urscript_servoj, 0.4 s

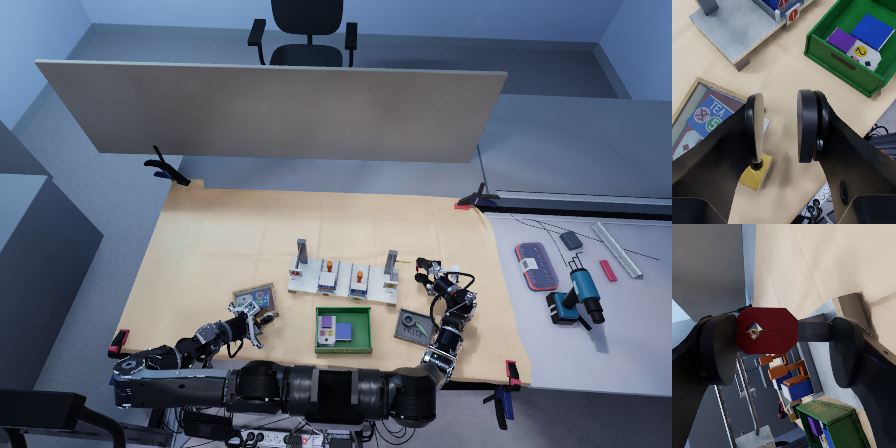R joints 28 23 18 52 82 -8 -65, 452 -260 114, 74 55 -39, -33 -21 -92, 61. L joints -2 -94 48 118 -58 -9 -9, 245 214 165, 58 -63 -52, -74 -68 0, 22. Camera -143 1 1255, 55 2 -83, 5 -100 1
servoj([0.4853, 0.4025, 0.3165, 0.9024, 1.4302, -0.1327, -1.1261]) # right
rq_move(80) # right
servoj([-0.0368, -1.6402, 0.8301, 2.0545, -1.0067, -0.1543, -0.1644]) # left
rq_move(193) # left

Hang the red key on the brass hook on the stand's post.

servoj([0.4912, 0.3965, 0.3224, 0.9096, 1.4287, -0.1277, -1.1299]) # right
rq_move(111) # right
servoj([-0.0368, -1.6402, 0.8301, 2.0545, -1.0067, -0.1543, -0.1622]) # left
rq_move(191) # left
